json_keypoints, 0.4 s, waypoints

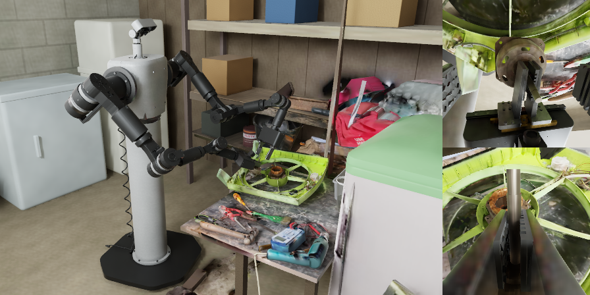R 564 151 161, 64 63 -43, 65 -75 -12, 7. L 580 187 200, -29 -37 -88, 76 -65 2, 80. Camera 1031 -1677 936, -32 88 -34, 94 34 0
{"right": {"points": [487.0, 75.4, 213.4, 555.7, 161.0, 162.9, 573.1, 141.0, 159.8]}, "left": {"points": [614.7, 231.7, 305.5, 617.6, 155.0, 200.6, 541.6, 219.9, 198.7]}}

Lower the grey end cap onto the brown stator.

{"right": {"points": [494.6, 82.1, 212.9, 563.0, 169.7, 166.7, 577.1, 155.6, 165.2]}, "left": {"points": [616.1, 230.7, 302.4, 619.9, 153.4, 198.0, 542.8, 217.0, 195.9]}}
